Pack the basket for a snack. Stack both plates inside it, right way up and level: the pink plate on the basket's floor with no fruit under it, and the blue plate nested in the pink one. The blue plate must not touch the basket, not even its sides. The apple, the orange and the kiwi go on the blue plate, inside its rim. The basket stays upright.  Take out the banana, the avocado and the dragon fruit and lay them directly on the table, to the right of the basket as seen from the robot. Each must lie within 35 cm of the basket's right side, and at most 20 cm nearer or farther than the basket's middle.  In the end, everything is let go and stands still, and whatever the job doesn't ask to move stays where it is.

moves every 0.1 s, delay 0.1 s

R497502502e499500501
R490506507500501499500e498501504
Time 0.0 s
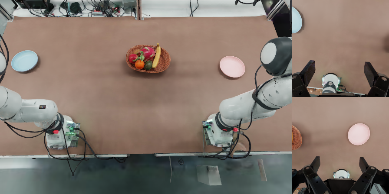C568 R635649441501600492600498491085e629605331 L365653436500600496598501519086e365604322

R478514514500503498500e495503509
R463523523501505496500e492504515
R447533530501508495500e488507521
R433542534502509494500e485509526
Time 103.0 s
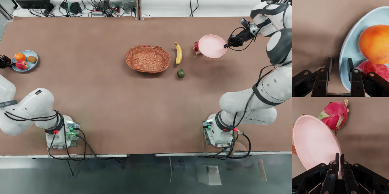C568 R643726436449586503586551494004e638608337 L248771425543588520580453537029e304653351

R454485490
R455485490
R455486490500503498497
R456486490499503498497
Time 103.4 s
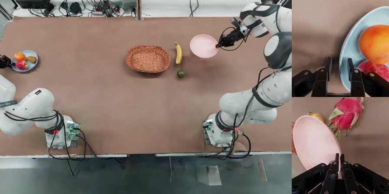C568 R628725436449586504586551494004e634606334 L248771425543588520580453537029e304653351

R456486490499503498497
R456486490
R456486491
R456486491
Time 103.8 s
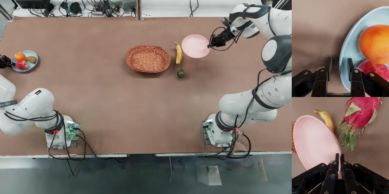C568 R614725436450586503586550493004e630606332 L248771425543588520580453537029e304653351

R457487492
R457487492
R457490492500502498497
R458491493
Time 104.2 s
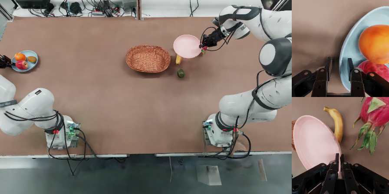C568 R599725435450587503586550493004e628605331 L248771425543588520580453537029e304653351

R458494493
R458497494
R459501495
R459504496500502498497
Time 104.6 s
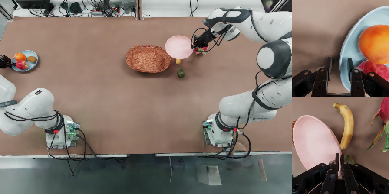C568 R585726434451587503587549493004e625605331 L248771425543588520580453537029e304653351

R459507498
R458510500
R458511501
R457511503
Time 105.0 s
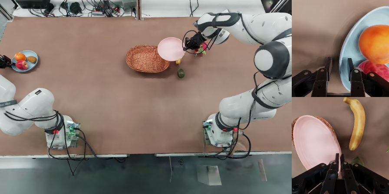C568 R572730432453588504588548493004e622606332 L248771425543588520580453537029e304653351

R456510505
R454508507
R453507509499501500497
R452507510
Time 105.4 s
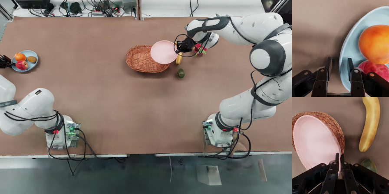C568 R559735431454588504588547493004e619608337 L248771425543588520580453537029e304653351

R452508511
R453508511
R467504511
R470504511
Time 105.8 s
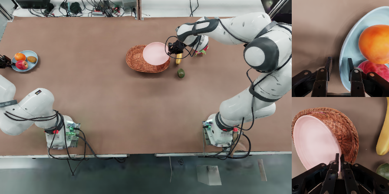C568 R546740430453588504588547492004e616611344 L248771425543588520580453537029e304653351

R473502511
R473501511
R478499510
R481500510
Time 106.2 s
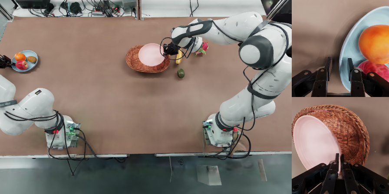C568 R538743431453588503588547492004e614614348 L248771425543588520580453537029e304653351

R485501510
R487501510
R488501509
R488500509
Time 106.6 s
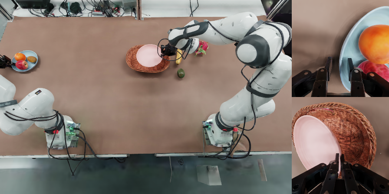C568 R535746431453588503588547492004e612615351 L248771425543588520580453537029e304653351

R488499509
R488498509
R488498509
R490496510
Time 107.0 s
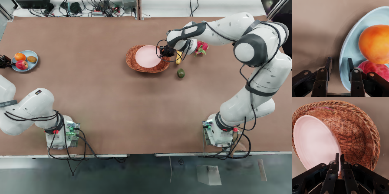C568 R533748431453588503588547492004e611617353 L248771425543588520580453537029e304653351

R492494510
R494492510
R495491509
R495490509
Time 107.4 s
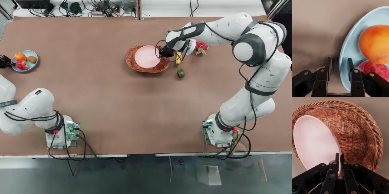C568 R532749431453588503588547492004e611618354 L248771425543588520580453537029e304653351

R496492507
R497493505
R498494504
R498495504
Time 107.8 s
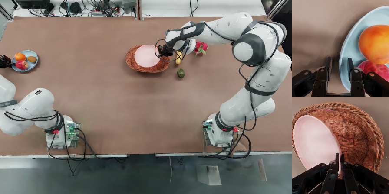C568 R531749432453588504588547492004e611618354 L248771425543588520580453537029e304653351

R498495504
R498495504
R498495504
R498495504
R498495503
R498496502
R500498501
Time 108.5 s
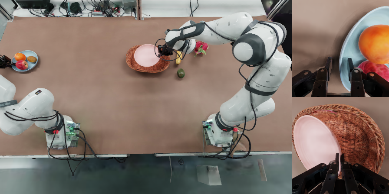C568 R531748433454589504588546492004e611618354 L248771425543588520580453537029e304653351

hold
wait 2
R501507499498500500497
R500514499
R499521500497501501497
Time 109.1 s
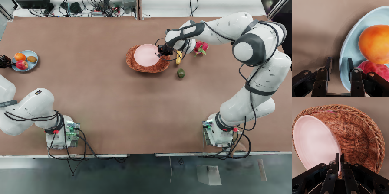C568 R531748433454589504588546491004e611618354 L248771425543588520580453537029e304653351

R498524500496502501497
R498519502498502501497
R498516503498502501497
R498513504
